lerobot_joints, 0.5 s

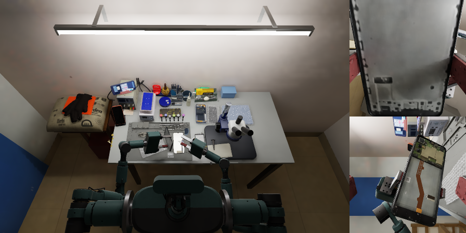R joints 103 -117 83 97 48 -58 -153, 441 -51 148, 53 84 0, 0 0 -100, 86. L joints -96 -113 106 -112 -38 83 -54, 448 44 124, 25 -91 -32, 34 -23 91, 75. Camera -124 18 1267, 55 -1 -83, -1 -100 1
{"right_j1.pos": 103.1, "right_j2.pos": -117.2, "right_j3.pos": 83.1, "right_j4.pos": 96.9, "right_j5.pos": 47.9, "right_j6.pos": -57.8, "right_j7.pos": -153.1, "right_grip.pos": 100, "left_j1.pos": -96.2, "left_j2.pos": -113.4, "left_j3.pos": 106.5, "left_j4.pos": -112.3, "left_j5.pos": -38.0, "left_j6.pos": 83.3, "left_j7.pos": -53.7, "left_grip.pos": 87}

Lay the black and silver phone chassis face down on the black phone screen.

{"right_j1.pos": 103.1, "right_j2.pos": -114.5, "right_j3.pos": 80.3, "right_j4.pos": 96.3, "right_j5.pos": 49.9, "right_j6.pos": -54.9, "right_j7.pos": -152.2, "right_grip.pos": 100, "left_j1.pos": -105.7, "left_j2.pos": -108.0, "left_j3.pos": 97.9, "left_j4.pos": -90.0, "left_j5.pos": -70.0, "left_j6.pos": 82.9, "left_j7.pos": -20.4, "left_grip.pos": 39}
